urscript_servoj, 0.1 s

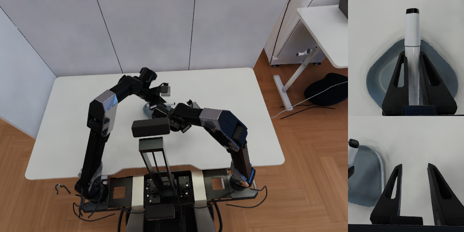R joints 58 112 -85 51 -36 110, 273 -86 83, 55 -19 -81, -71 -61 -35, 32. L joints -36 133 -120 51 -24 54, 361 -9 78, 3 -60 -80, -99 6 -9, 15. Camera -160 -29 886, 49 -2 -87, -6 -100 -1
servoj([1.0066, 1.9522, -1.4843, 0.8877, -0.6203, 1.9149]) # right
rq_move(172) # right
servoj([-0.6352, 2.3132, -2.0919, 0.8871, -0.4248, 0.9448]) # left
rq_move(214) # left

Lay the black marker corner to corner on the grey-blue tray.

servoj([1.0072, 1.9537, -1.4843, 0.8877, -0.6209, 1.9157]) # right
servoj([-0.6286, 2.3108, -2.0503, 0.8544, -0.4281, 0.9521]) # left
rq_move(255) # left
